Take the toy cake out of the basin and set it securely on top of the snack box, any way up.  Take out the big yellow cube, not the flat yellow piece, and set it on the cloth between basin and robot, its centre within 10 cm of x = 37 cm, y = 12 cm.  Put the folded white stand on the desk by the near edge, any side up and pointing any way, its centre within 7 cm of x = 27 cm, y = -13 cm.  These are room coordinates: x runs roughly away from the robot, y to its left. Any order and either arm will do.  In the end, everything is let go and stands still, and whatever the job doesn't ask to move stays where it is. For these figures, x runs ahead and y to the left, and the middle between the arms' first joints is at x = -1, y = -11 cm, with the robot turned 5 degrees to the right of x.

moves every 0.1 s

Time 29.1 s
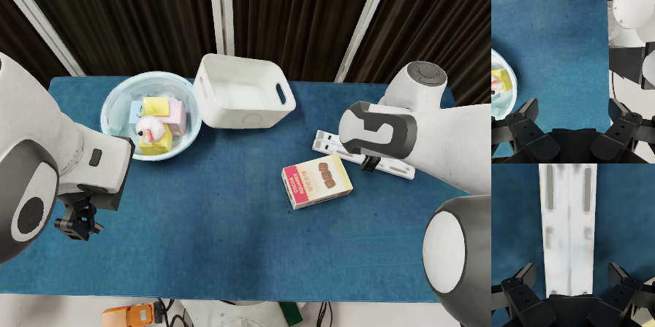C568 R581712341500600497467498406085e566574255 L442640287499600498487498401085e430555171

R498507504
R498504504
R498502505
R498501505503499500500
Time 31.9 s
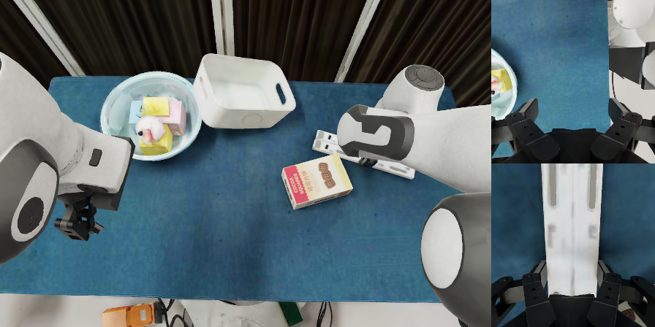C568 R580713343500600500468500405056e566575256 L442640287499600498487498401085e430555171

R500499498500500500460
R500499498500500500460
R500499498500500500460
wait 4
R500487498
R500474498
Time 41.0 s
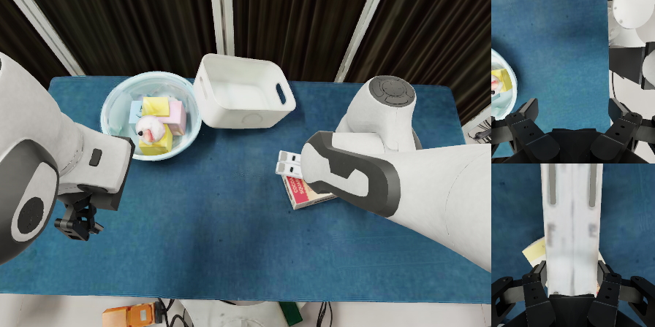C568 R552694321498600498479498402056e557556232 L442640287499600498487498401085e430555171

R470491458501497497490
R476491464502497497490
R475491462502497497490
R475491461502497497490
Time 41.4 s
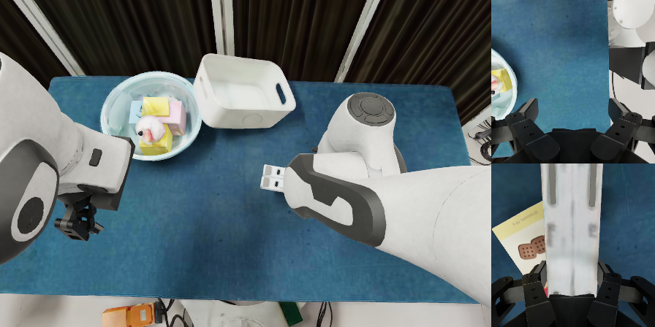C568 R543694312497600498483498402056e555554227 L442640287499600498487498401085e430555171

R472491458502497497490
R477491464502497497490
R476491463502497497490
R475491462502497497490
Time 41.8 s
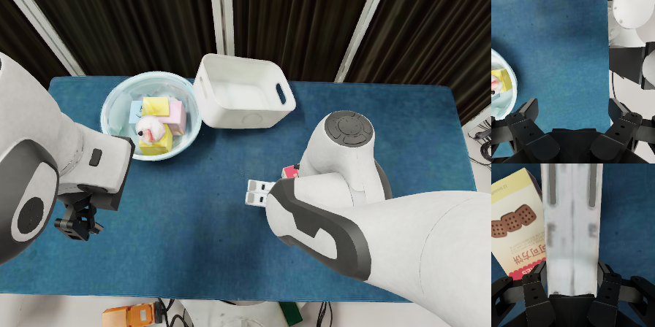C568 R534694304498600498486498401056e553552222 L442640287499600498487498401085e430555171

R472492459502497497490
R478492465502497497490
R477492464502497498490
R477492463502497498490
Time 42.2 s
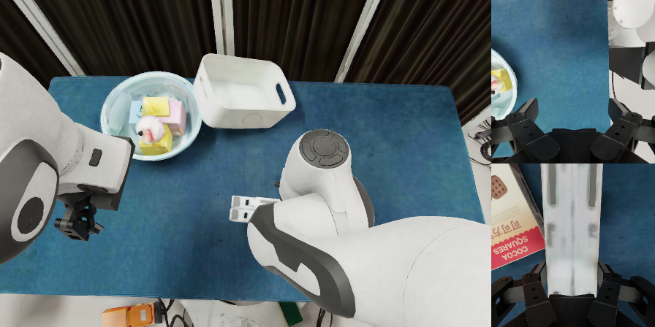C568 R525694295498600498490497401056e551550218 L442640287499600498487498401085e430555171

R473493460502497498490
R478493465502498498490
R476493464502498499490
R475493463502498499490
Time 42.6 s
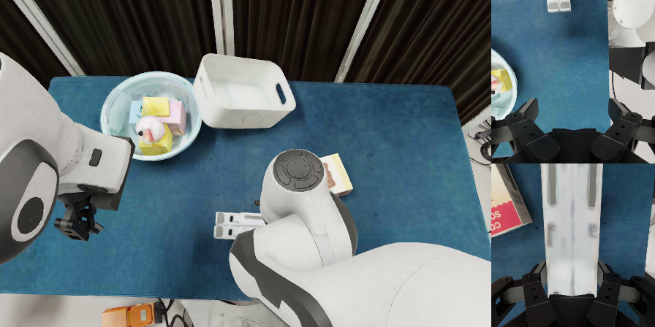C568 R516694287499600498495497400056e550549213 L442640287499600498487498401085e430555171

R472494460502498499490
R477494466
R479503467502499500490
R481512468502499500490
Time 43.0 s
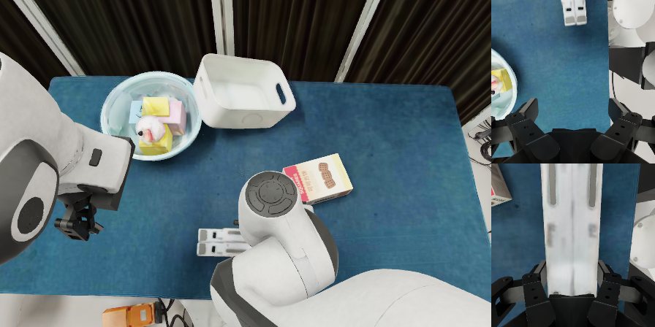C568 R507694279500600498498498400056e548549211 L442640287499600498487498401085e430555171

R480520467502499500490
R485518473
R491525481
R497529489
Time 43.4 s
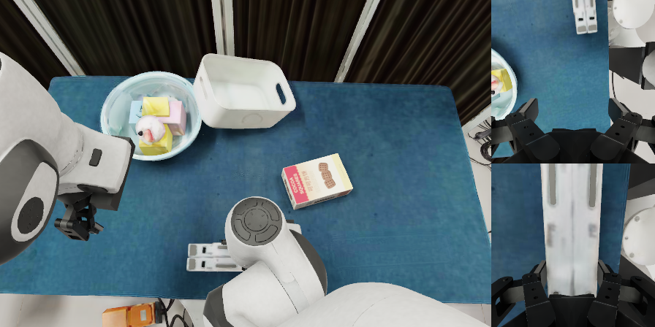C568 R502699273499600499499499400056e546550213 L442640287499600498487498401085e430555171

R501531494
R502531495
R503527496
R502518497
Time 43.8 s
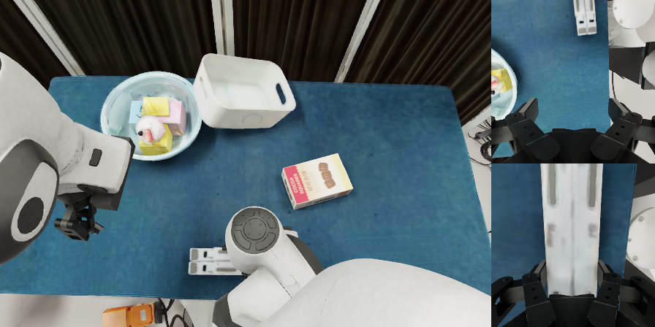C568 R502707271499600499499499400056e544552221 L442640287499600498487498401085e430555171

R501514498
R499510499
R498510500
R498511500
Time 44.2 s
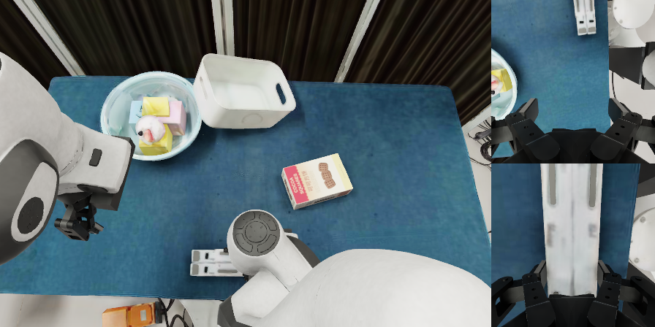C568 R503710271499600499499499400056e543554224 L442640287499600498487498401085e430555171

R498512500
R499512500
R499510500
R499507500
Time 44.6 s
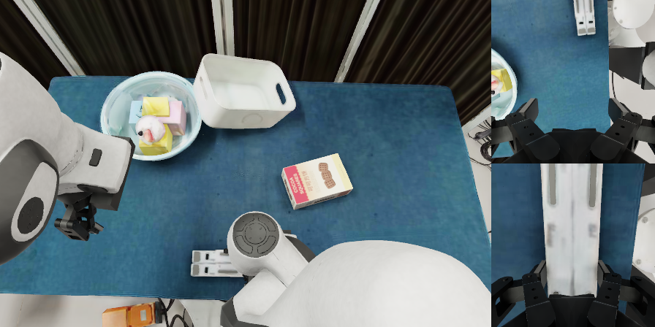C568 R503713271499600499499499400056e542555227 L442640287499600498487498401085e430555171

R499504500
R498502500
R499502500
R499502500
R499502500
R499502500
R499502500
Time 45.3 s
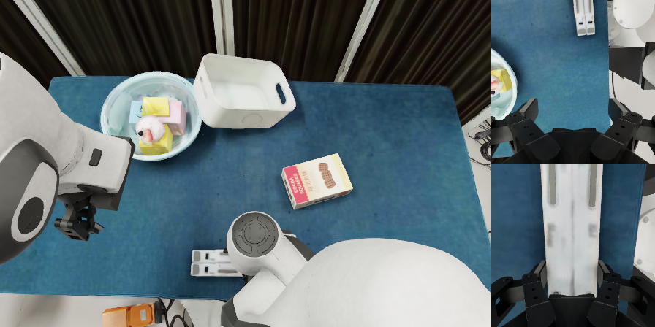C568 R503713271499600499499499400056e542555227 L442640287499600498487498401085e430555171

R499502499
R499502499
hold
hold
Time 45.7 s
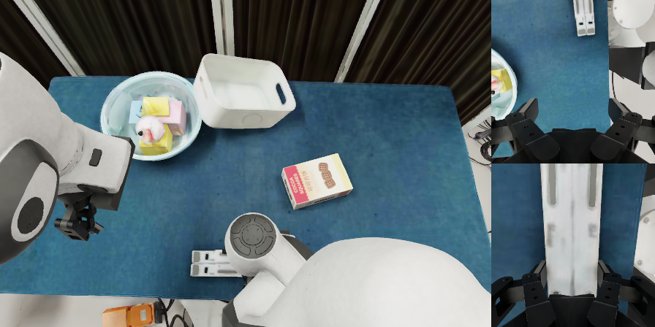C568 R502713271500600499499499400056e541556228 L442640287499600498487498401085e430555171

hold
R500501500500500500529 L498501501500505500500
R500501500500500500529 L495501502500510500500
R500486500500500500529 L491502504500518500500
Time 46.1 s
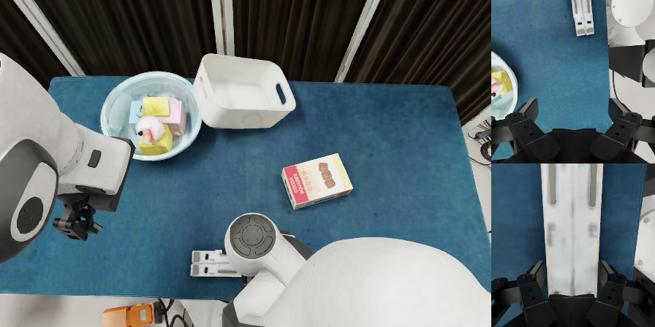C568 R502713271500600500499500400069e541555227 L442640287499600498482498402085e429555171

R500472500500500500522 L488503505500523500500
R498458502500499500510 L488503506500525500500
R498446505500498499500 L489504507500524500500
R500442506500497498500 L491504508501521500500
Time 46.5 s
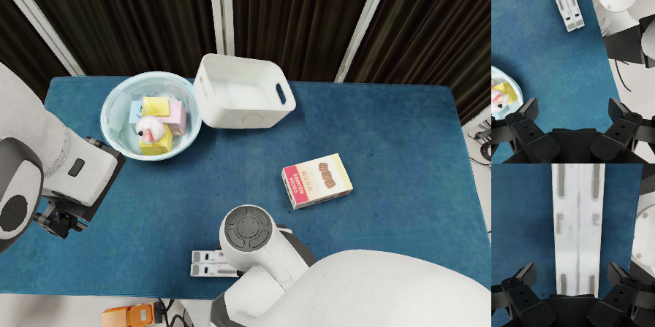C568 R499705274499600500499500400085e543553221 L438640288500600498461498408085e427555171

R495446512501491498500 L491504509501522500500
R490453516500485498500 L490505509501523500500
R490466514499485498500 L492505509500520501500
R485473517498483499500 L491506509500520501500
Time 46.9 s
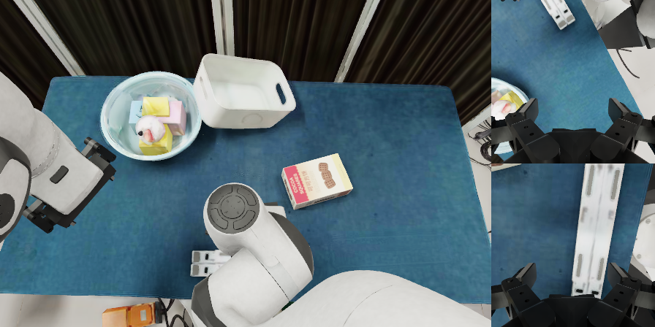C568 R496692280501600503511503401085e546550212 L435641289500600499443499418085e425555172

R482477520498482499500 L491506510500521501500
R482480519498482498500 L492505510500519501500
R479480522498482498500 L491505510500520501500
R476481525498480497500 L490504510500521501500
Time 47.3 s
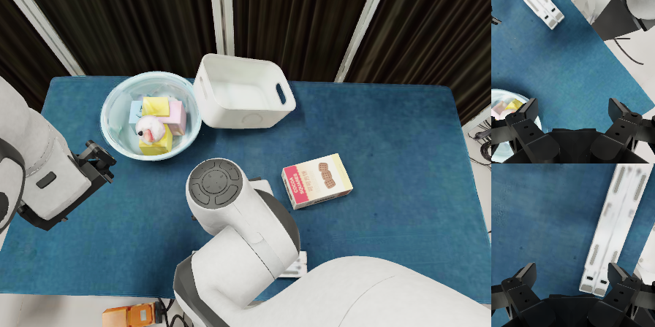C568 R490686288501600505528504404085e545550213 L433642290500600499428499430085e423555173

R478484524498481497500 L491503510500520501500
R476486527498481497500 L491503511500520500500
R474487529498480497500 L491503511500520500500
R474488528498481497500 L491503512500519501500
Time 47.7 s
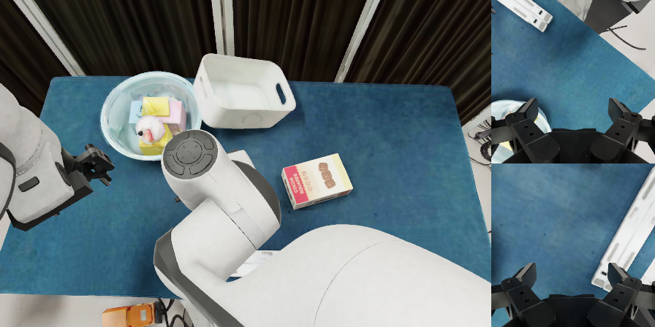C568 R483680297502600507544505410085e544552218 L431642291501600499416500445085e421555173

R472489530498481497500 L490503512500519501500
R471490531498481497500 L490503512500520501500
R469490532498480497500 L490504511500520501500
R477493522498485498500 L492503510500515501500
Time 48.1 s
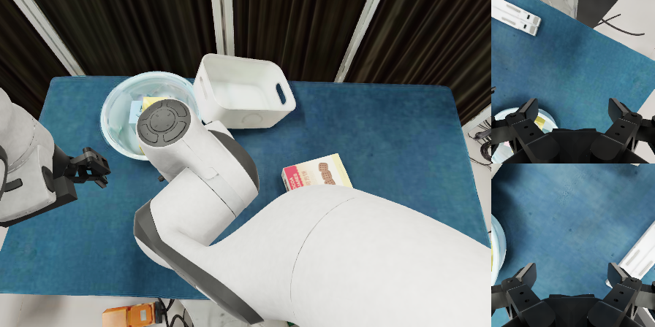C568 R475677308502600508558505419085e541555226 L428643292501600499408501461085e419555175

R475494523498484498500 L492503510501516501500
R474495524498483497500 L491503511501518501500
R474494524498482497500 L491503511501518501500
R471494527498479497500 L489503511500520501500
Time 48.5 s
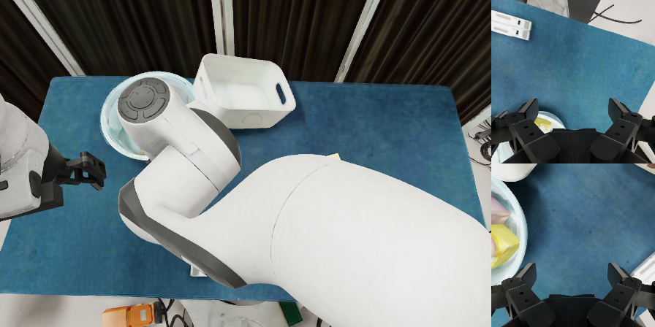C568 R469676316502600509570505428085e538559233 L426643293501600500403501476085e417555175

R470495529498476497500 L488503512500523501500
R469496532499473497500 L489503512500522501500
R467496533499472497500 L490504512500519501500
R466497534499472497500 L493503510500513502500
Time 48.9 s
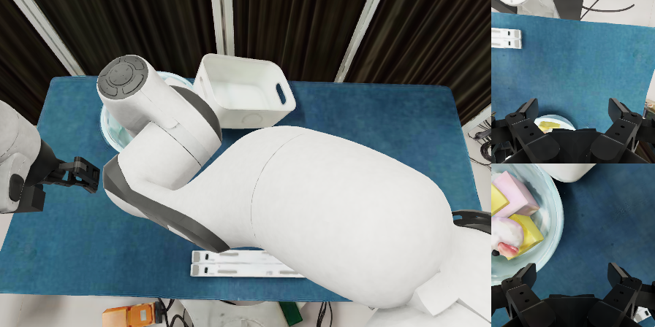C568 R461676327502599512585504448085e535565240 L424644294502600500400502496085e415555176

R464497535499472497500 L495503509500508502500
R473497524498479498500 L497502508500504502500
R472497525498479498500 L497502508500503502500
R472497525499479497500 L497501508500503502500
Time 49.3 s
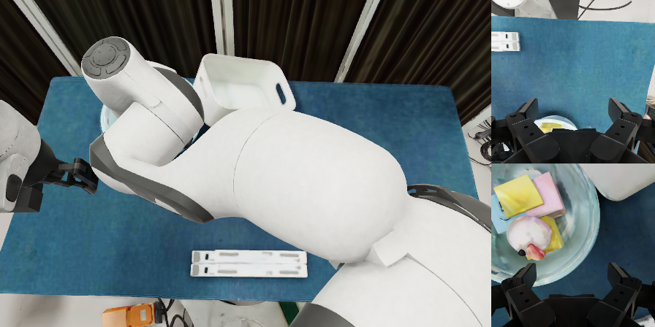C568 R454677336502599513594503467085e531573248 L423644294501600500400501499085e414555177

R475495521499481498500 L497501508
R475495520498483498500 L497502508
R477495517498484498500 L497502507
R479494516498485498500 L497502507
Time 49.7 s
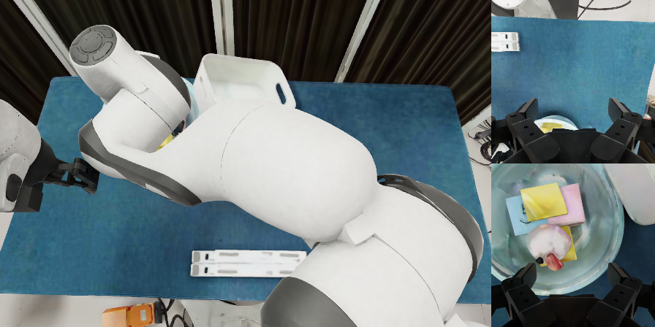C568 R448678343502599514598501481085e527580253 L423644294501600500400501499085e414555177

R481494514498487499500 L497502507
R484493509498489499500 L497502507
R487493507498491500500 L497502507
R488492505498491500500 L497502507
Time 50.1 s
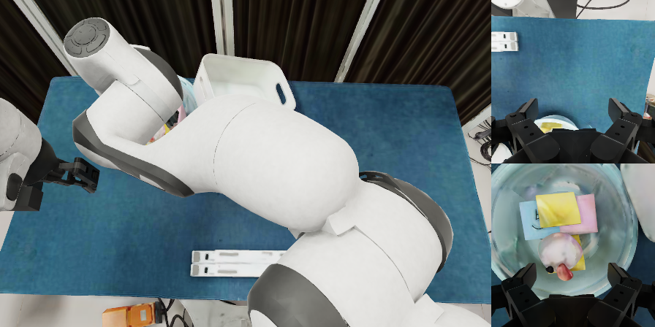C568 R445679347501599515599501489085e525585255 L423644295500600500400500501085e414554178

R489492504498492499500 L498501505
R489491503498492499500 L499501503
R488491503498492499500
R489491502498492500500
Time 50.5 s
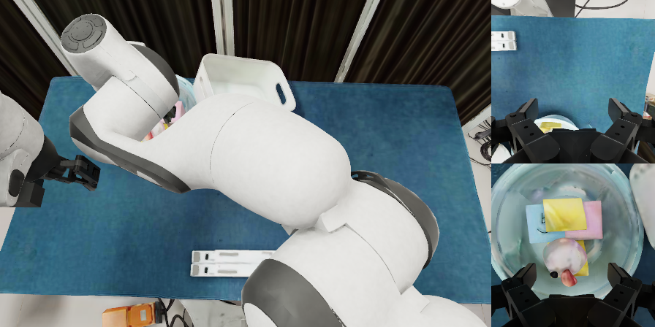C568 R443679350501599515600500494085e524588257 L423644296500600499400500501085e415554179

R491491500498494500500
R493491498498495500500
R495491496497496500500
R495490495497496500500
